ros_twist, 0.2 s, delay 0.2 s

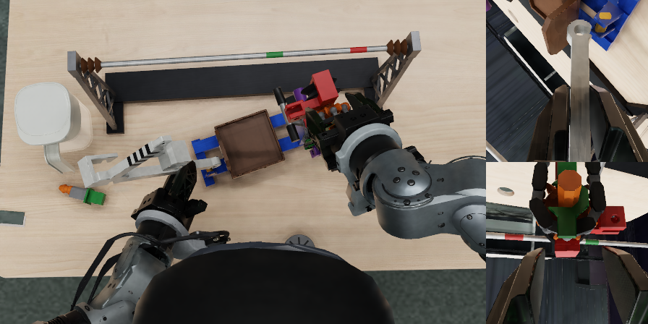R 283 -74 238, 68 27 -69, -36 93 1, 42. L 234 101 82, 82 -24 -52, -25 67 -70, 14. Camera 109 20 821, 18 0 -98, 2 -100 0

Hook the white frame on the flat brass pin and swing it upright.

right_twist: {linear: {x: 0.011, y: 0.004, z: -0.013}, angular: {x: 0.00, y: 0.00, z: 0.00}}
right_gripper: {position: 0.043}
left_twist: {linear: {x: -0.001, y: -0.001, z: -0.018}, angular: {x: 0.00, y: 0.00, z: 0.00}}
left_gripper: {position: 0.000}
